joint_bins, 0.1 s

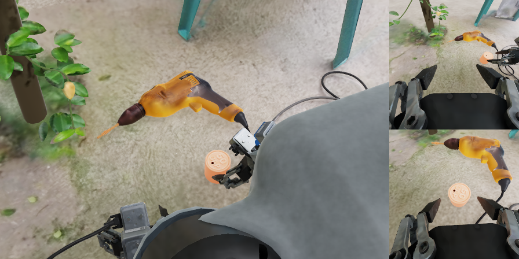R joints -65 69 -11 88 21 -30 8, 411 -20 69, 56 34 -76, 51 -86 -1, 90. L joints 113 -74 -30 -123 -12 18 -2, 304 219 221, 78 -11 -61, -13 -99 1, 91. Camera -85 257 1084, 51 -21 -84, -38 -93 0

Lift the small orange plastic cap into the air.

132 131 127 120 127 131 127 227 126 131 129 126 121 132 123 226
